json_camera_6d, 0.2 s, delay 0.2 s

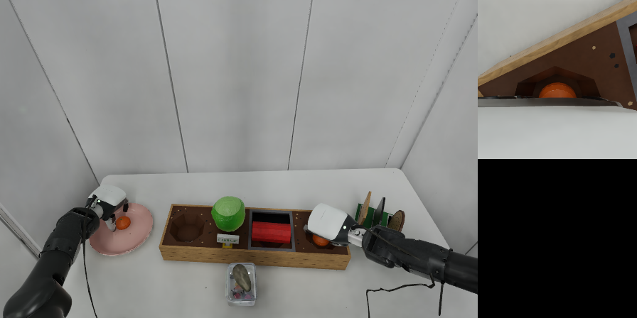R 247 236 872, 4 69 72, -88 -33 36, 53, tips -62 115 175, -56 191 166, -41 122 106, -58 127 97, -85 124 93. L -399 200 970, -13 70 70, 22 -67 71, 65, tips -4 110 189, -5 196 181, 5 124 115, 24 129 113, 45 130 116. Camera 834, -1 -74 -68
{"right": {"position": [0.247, 0.236, 0.872], "rotation": [-0.482, 0.644, -0.595, -0.876, -0.326, 0.356], "gripper": 0.053, "thumb": [-0.062, 0.115, 0.175], "index": [-0.056, 0.191, 0.166], "middle": [-0.041, 0.122, 0.106], "ring": [-0.058, 0.127, 0.097], "little": [-0.085, 0.124, 0.093]}, "left": {"position": [-0.399, 0.200, 0.970], "rotation": [-0.966, -0.250, 0.067, 0.222, -0.667, 0.711], "gripper": 0.065, "thumb": [-0.004, 0.110, 0.189], "index": [-0.005, 0.196, 0.181], "middle": [0.005, 0.124, 0.115], "ring": [0.024, 0.129, 0.113], "little": [0.045, 0.130, 0.116]}}

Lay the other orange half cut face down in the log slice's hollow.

{"right": {"position": [0.247, 0.236, 0.873], "rotation": [-0.480, 0.644, -0.595, -0.877, -0.325, 0.355], "gripper": 0.063, "thumb": [-0.062, 0.116, 0.175], "index": [-0.056, 0.191, 0.166], "middle": [-0.041, 0.122, 0.106], "ring": [-0.058, 0.127, 0.097], "little": [-0.085, 0.124, 0.093]}, "left": {"position": [-0.397, 0.211, 0.978], "rotation": [-0.965, -0.250, 0.078, 0.229, -0.663, 0.713], "gripper": 0.004, "thumb": [-0.005, 0.120, 0.187], "index": [-0.005, 0.185, 0.181], "middle": [0.005, 0.124, 0.115], "ring": [0.024, 0.129, 0.113], "little": [0.045, 0.130, 0.116]}}
